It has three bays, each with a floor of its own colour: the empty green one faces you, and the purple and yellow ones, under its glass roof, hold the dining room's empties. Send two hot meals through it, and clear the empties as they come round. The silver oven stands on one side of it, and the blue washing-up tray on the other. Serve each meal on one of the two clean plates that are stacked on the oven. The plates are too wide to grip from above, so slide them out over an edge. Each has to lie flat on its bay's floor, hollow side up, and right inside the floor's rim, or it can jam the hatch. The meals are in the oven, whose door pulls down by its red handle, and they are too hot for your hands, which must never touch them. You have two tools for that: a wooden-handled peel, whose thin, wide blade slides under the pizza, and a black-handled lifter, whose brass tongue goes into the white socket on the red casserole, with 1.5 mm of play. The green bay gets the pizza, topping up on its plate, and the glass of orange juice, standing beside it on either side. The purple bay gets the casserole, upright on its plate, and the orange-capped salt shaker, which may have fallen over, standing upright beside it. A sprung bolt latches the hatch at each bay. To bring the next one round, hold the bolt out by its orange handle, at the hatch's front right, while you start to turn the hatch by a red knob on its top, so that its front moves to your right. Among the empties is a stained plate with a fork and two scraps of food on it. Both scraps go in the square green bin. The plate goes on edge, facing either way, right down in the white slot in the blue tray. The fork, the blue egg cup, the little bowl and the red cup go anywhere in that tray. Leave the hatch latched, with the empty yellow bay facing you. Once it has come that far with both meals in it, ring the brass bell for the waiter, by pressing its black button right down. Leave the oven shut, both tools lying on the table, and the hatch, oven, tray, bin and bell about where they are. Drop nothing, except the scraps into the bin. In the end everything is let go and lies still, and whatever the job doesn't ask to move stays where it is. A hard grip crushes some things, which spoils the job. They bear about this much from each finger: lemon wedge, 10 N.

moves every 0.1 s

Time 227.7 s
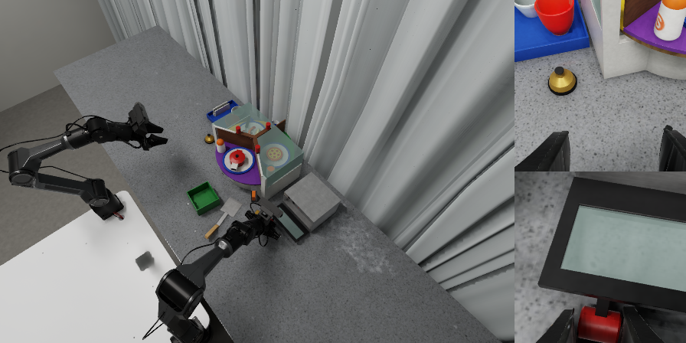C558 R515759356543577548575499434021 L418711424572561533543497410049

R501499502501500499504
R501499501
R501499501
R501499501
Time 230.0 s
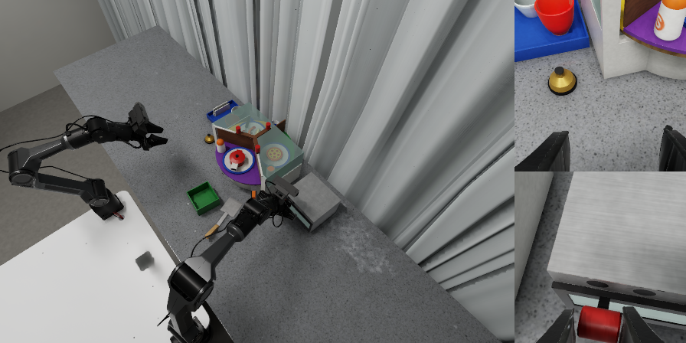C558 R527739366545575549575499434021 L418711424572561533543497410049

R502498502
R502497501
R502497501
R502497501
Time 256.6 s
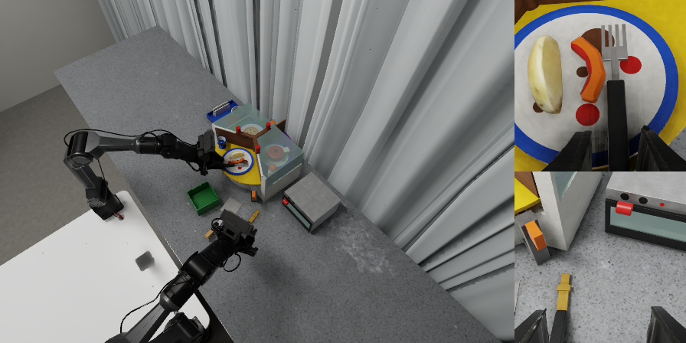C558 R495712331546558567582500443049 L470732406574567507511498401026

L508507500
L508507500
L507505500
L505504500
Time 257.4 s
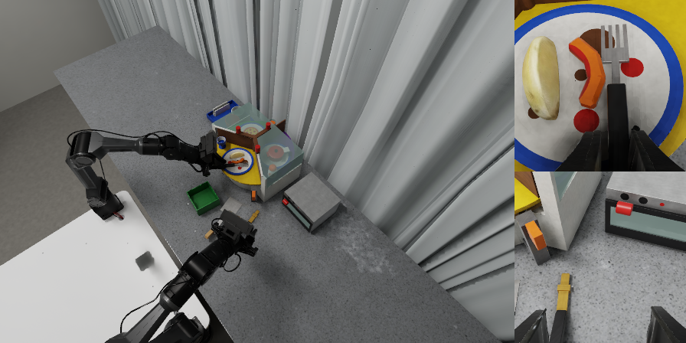C558 R495712331546558567582500443049 L472734406574567506511498401014

L503502500500500500491
L502501500
hold
hold
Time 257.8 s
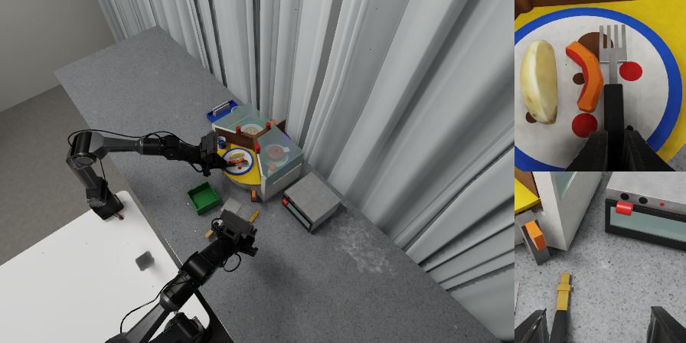C558 R495712331546558567582500443049 L473734406574567506511497401010

hold
hold
hold
hold
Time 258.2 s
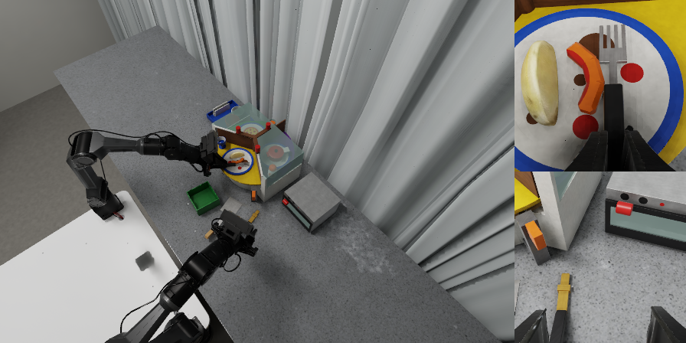C558 R495712331546558567582500443049 L473734406574567506511497401010

hold
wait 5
L499489499
L498478500
L486466507500498498500
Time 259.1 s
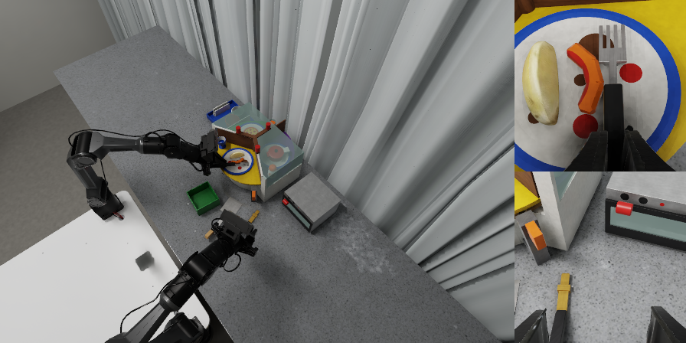C558 R495712331546558567582500443049 L472732406573568506511497401010

L474456515501496495500
L464450524501493492500
L459449532501490491500
L463460535501489493500
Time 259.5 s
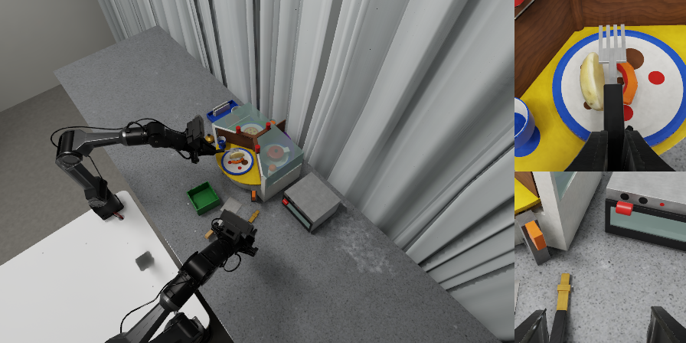C558 R495712331546558567582500443049 L462718413576564512518497402010

L468470536501488495500
L473478536501489497500
L477484539501488498500
L480487541500488499500
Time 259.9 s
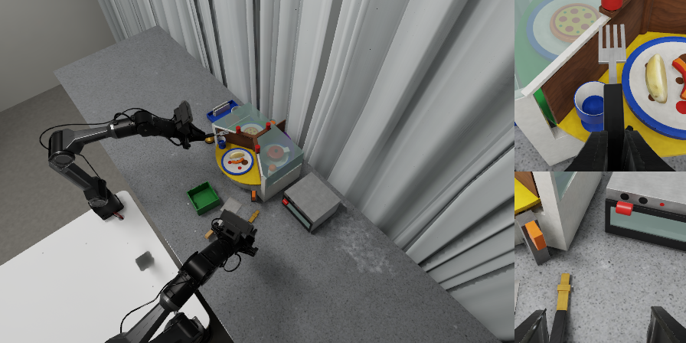C558 R495712331546558567582500443049 L453712425575563522531497405010

L482487543500487499500
L485490544500487499500
L489496546500488500500
L492502547499488502500
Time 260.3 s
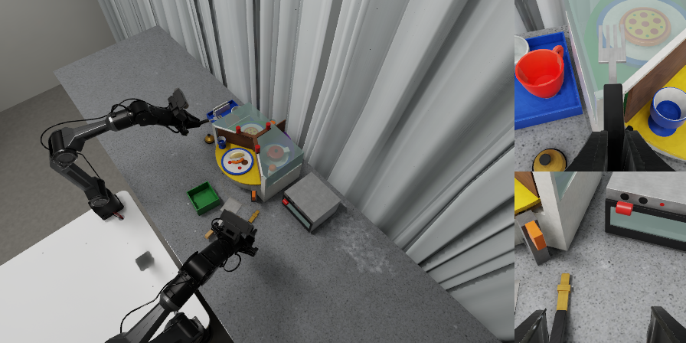C558 R495712331546558567582500443049 L448710439570564532544496410010

L496508547498489504500
L498511546498489504500
L499512544498490504500
L501515543498491504500
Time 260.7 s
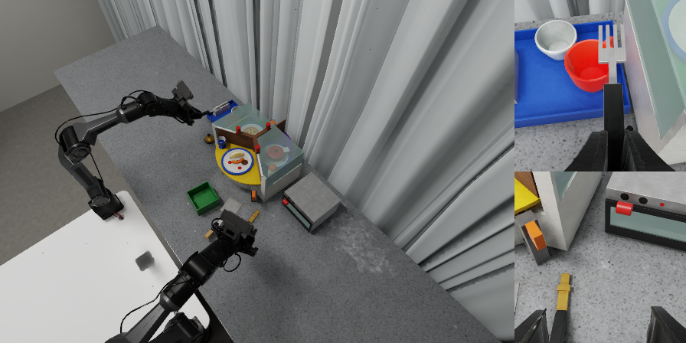C558 R495712331546558567582500443049 L448715454562569537554496416010

L502516542498491504500
L503516540498492504500
L504518538498492504500
L505519537498493503500
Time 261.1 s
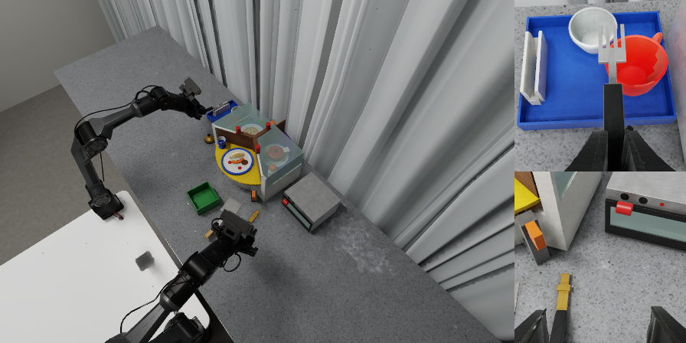C558 R495712331546558567582500443049 L450723466555574539562497421010

L505518534498494503500
L507519533498495503500
L508520531498495503500
L508518528498495503500
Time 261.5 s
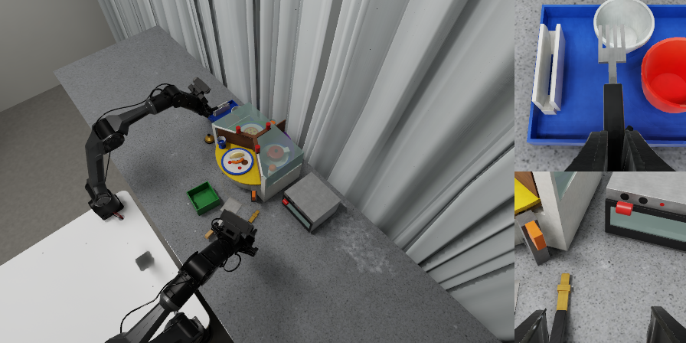C558 R495712331546558567582500443049 L453734477548578539566497425010

L509520525499496503500
L509520524499497502500
L507514520500497501500
L504512515
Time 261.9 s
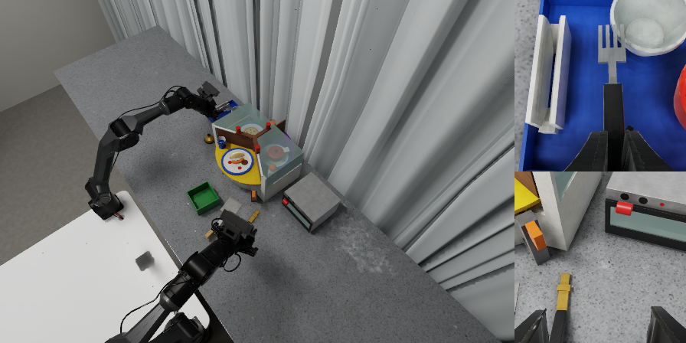C558 R495712331546558567582500443049 L457745484544582538568497427010

L502508511
L502508508
L502508506
L501504504
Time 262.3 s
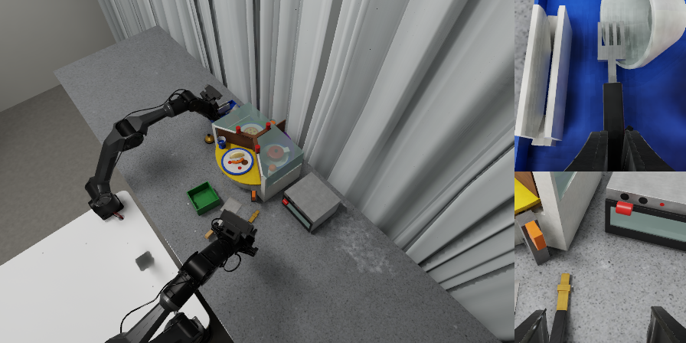C558 R495712331546558567582500443049 L459752486543582538569497428010

L500498504
L500496504
L499496503
L498498502
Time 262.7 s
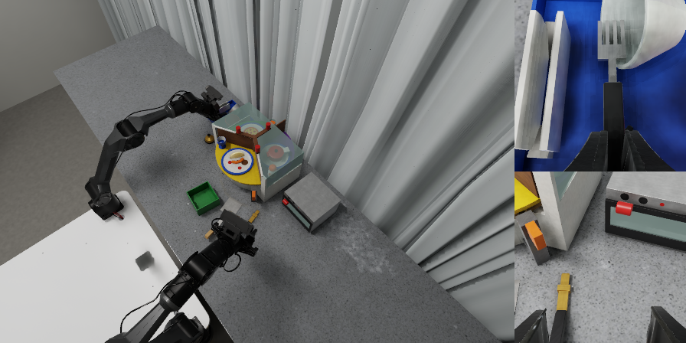C558 R495712331546558567582500443049 L460753487544581539569497428010

L498501502
L498503502
L497502501
L496501500
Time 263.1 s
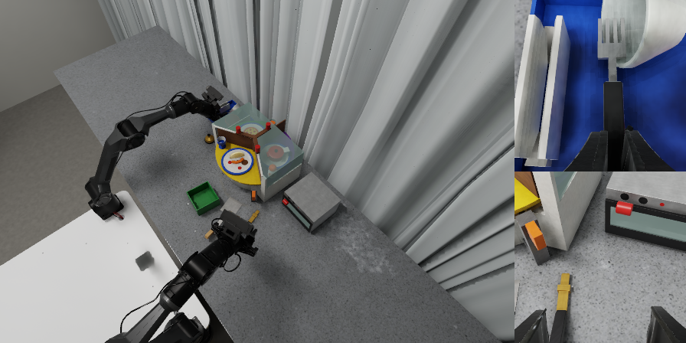C558 R495712331546558567582500443049 L461754488545580540569497428010

L495500500
L495500500
L496499499
L496497499
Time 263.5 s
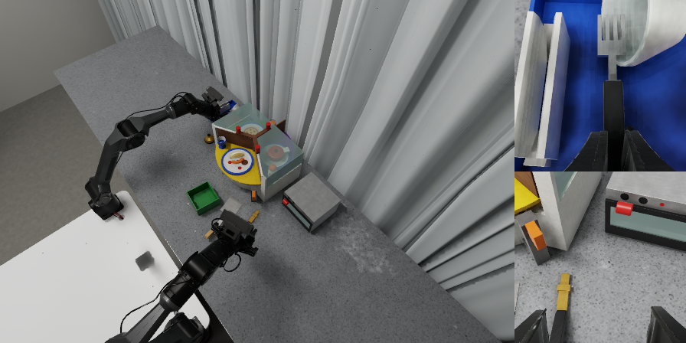C558 R495712331546558567582500443049 L461754488545580540569497427010

L496497499
L496498499
L497498500
L498498500
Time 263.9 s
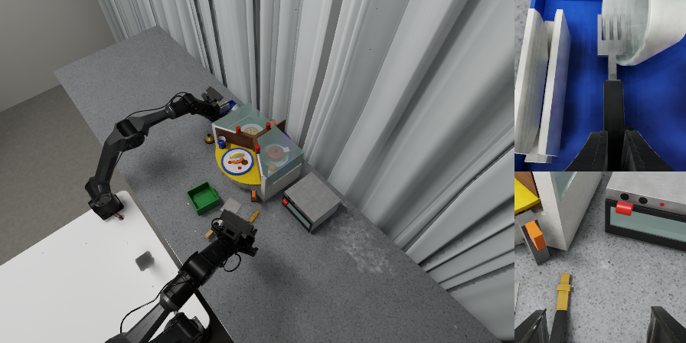C558 R495712331546558567582500443049 L460754487545580540569498428010

L498498500
L498498500
L499498501
hold
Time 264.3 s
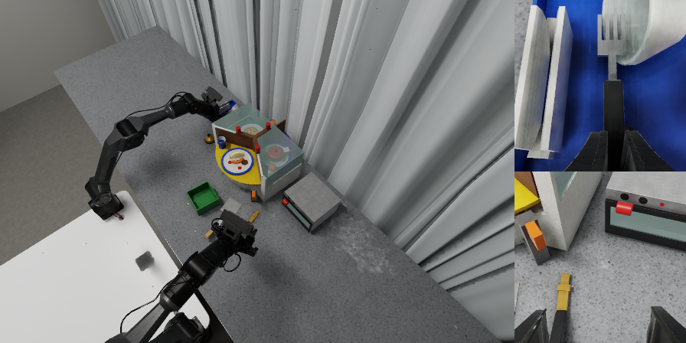C558 R495712331546558567582500443049 L460754487544581540569498428010

hold
hold
L501499500500500500509
L501499500500500500509
L502498501500500499506
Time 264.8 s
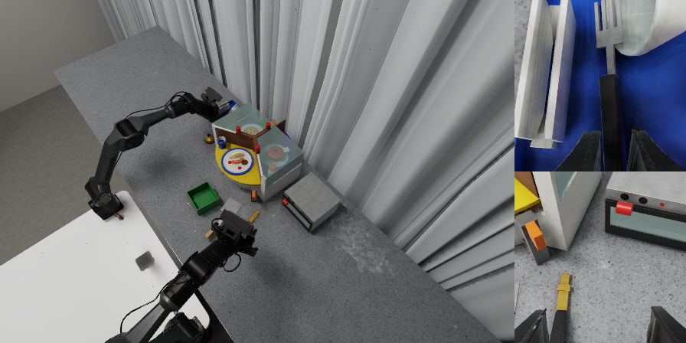C558 R495712331546558567582500443049 L458755487542582538570498428017

L505495502
L505495502502501497500
L505495501
L504496501
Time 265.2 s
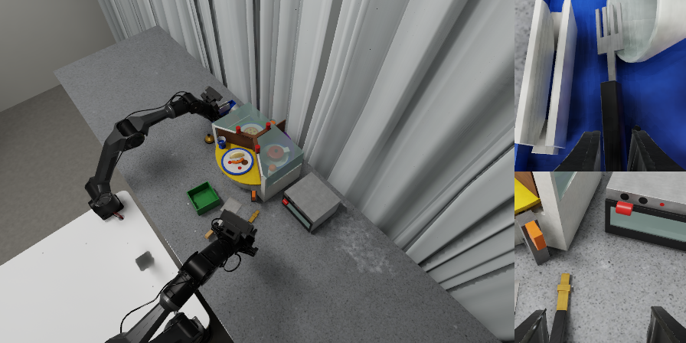C558 R495712331546558567582500443049 L459755487543581539570498428017

L503498500
L502498499
hold
hold
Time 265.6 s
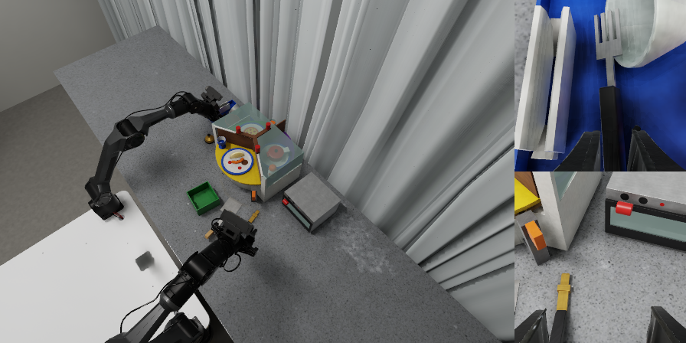C558 R495712331546558567582500443049 L459754488544581539569498428017

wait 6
L499490500
L498482500
L494472496500499501500
L490464491
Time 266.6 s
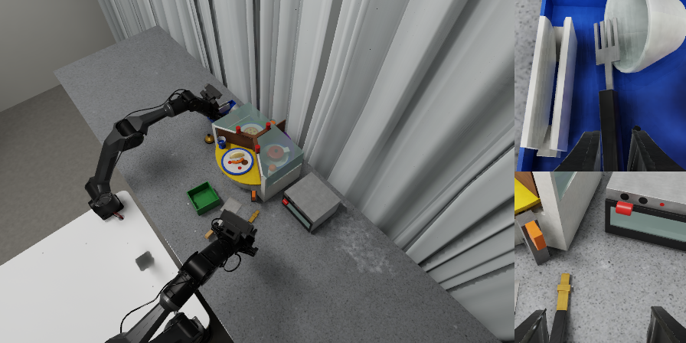C558 R495712331546558567582500443049 L459750487544581539569498428017

L481466484499496502500
L473471478499494503500
L473481478499493504500
L473486475499493505500
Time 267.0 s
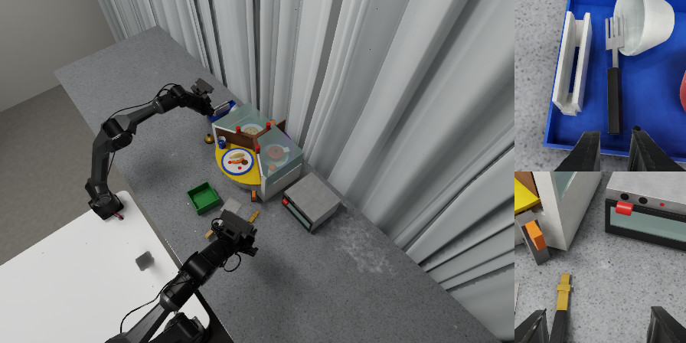C558 R495712331546558567582500443049 L451738481542581542573498432017

L474489473500492505500
L475491474500493505500
L478490471501493505527
L480491468502494505527
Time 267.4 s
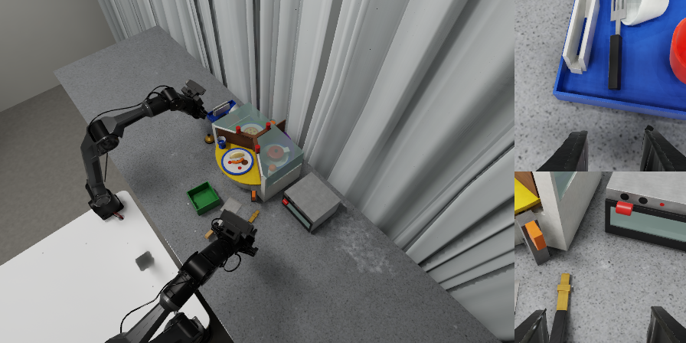C558 R495712331546558567582500443049 L445731471538581545577500436037

L482494468502494505514
L486495467503495505500
L489496465503496504500
L491498468504497505500
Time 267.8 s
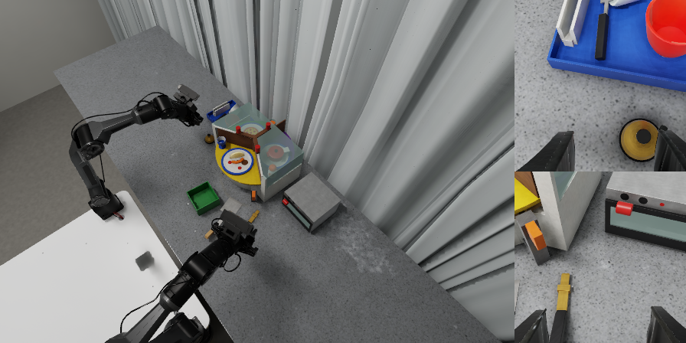C558 R495712331546558567582500443049 L441725459537579549579501439044

L496500467505497504500
L500501466506498504500
L502503468505498504500
L505504469506498503500
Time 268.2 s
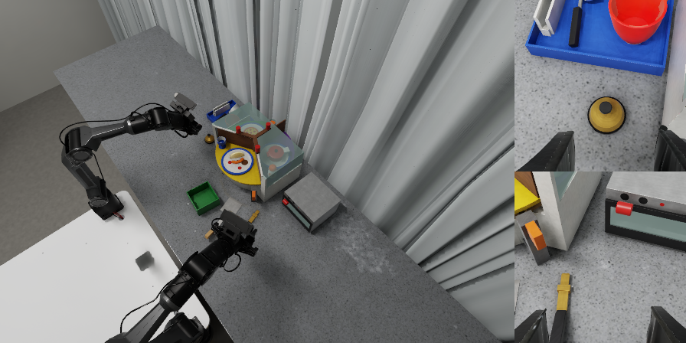C558 R495712331546558567582500443049 L443721445540575552579501438044

L509505469507498503500
L510506472508497503500
L515507474510496502500
L518508477511495501500
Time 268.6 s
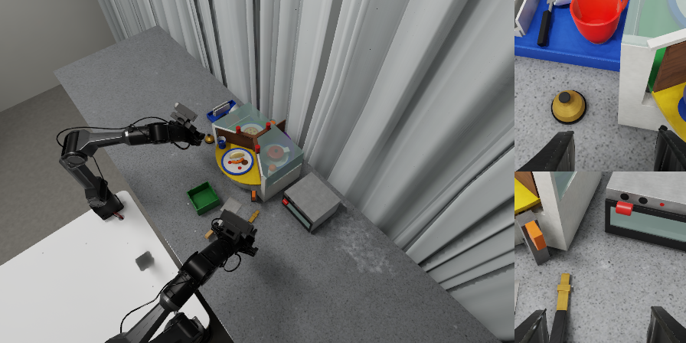C558 R495712331546558567582500443049 L448719432545570556578500438044

L519509481511494501500
L521512488510493500500
L520512495508493500500
L518511501508493500500
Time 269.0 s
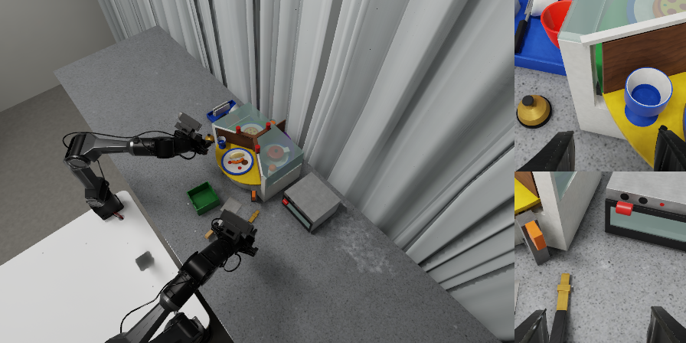C558 R495712331546558567582500443049 L454719425548564560580496440044

L511510505507494502500
L509509506508495503500
L509509505508495503500
L509509505508496503500
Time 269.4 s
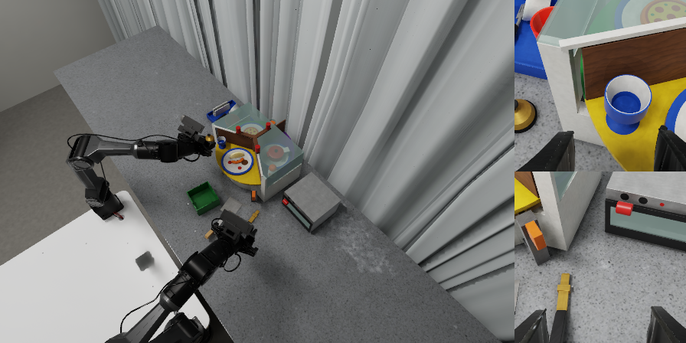C558 R495712331546558567582500443049 L458719424549562562581493442044

L509509505508496503500
L508508505507496502500
L509508505508496502500
L509508505508496502500
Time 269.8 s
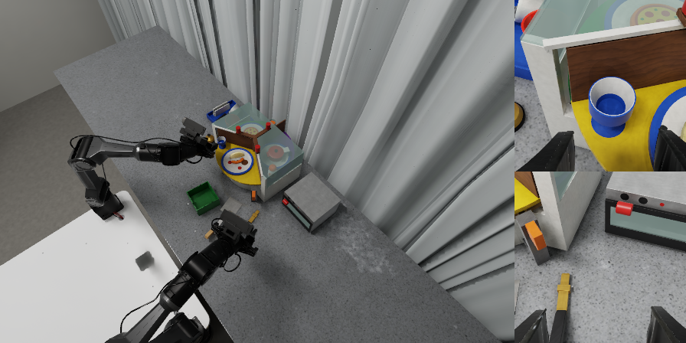C558 R495712331546558567582500443049 L460719422551560562582490443044

L506508506508496504500
L504508508507496505500
L502507509507497505500
L500507510507496505500
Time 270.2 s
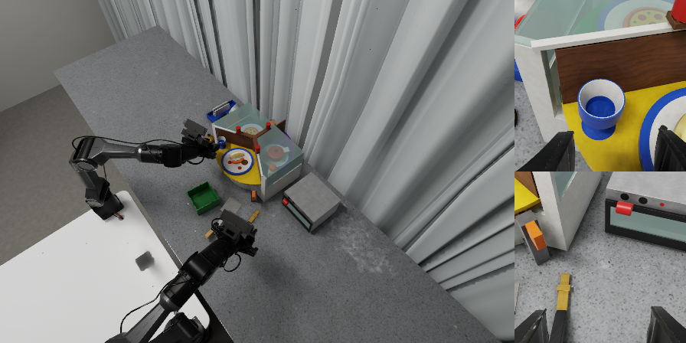C558 R495712331546558567582500443049 L461719421551559563582489443044

L500508510507496506500
L500508510507496506500
L499507508507497505500
L498503506505498503500
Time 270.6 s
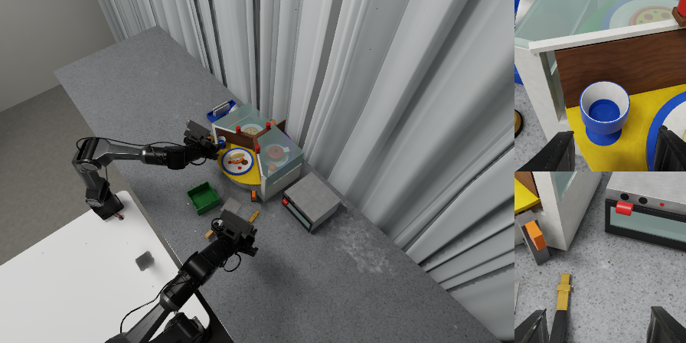C558 R495712331546558567582500443049 L462721423549557566583494444044

L497500503503499502500
L497501502
L498502501
hold
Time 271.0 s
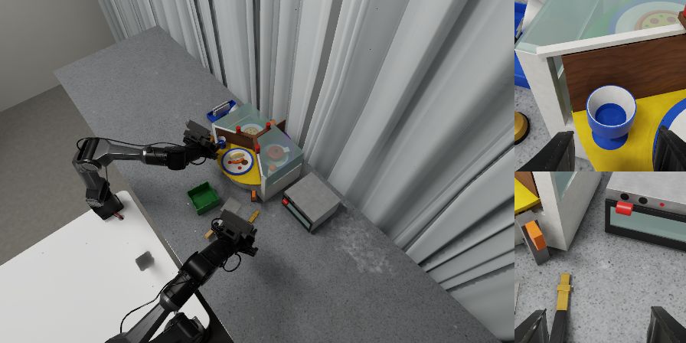C558 R495712331546558567582500443049 L462721424547557567583496445044

hold
hold
hold
hold
hold
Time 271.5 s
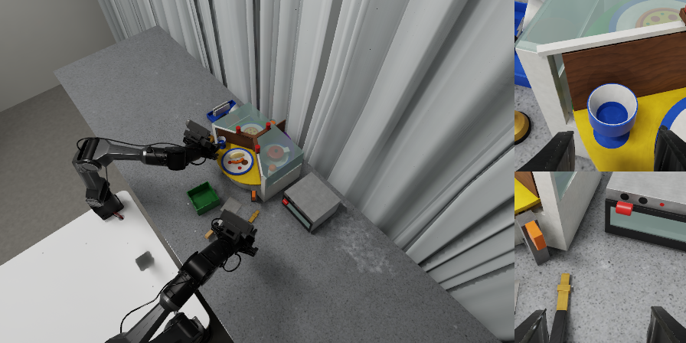C558 R495712331546558567582500443049 L461721424547557567583497445044

L505506507
L510510513
L511511514
L511509515
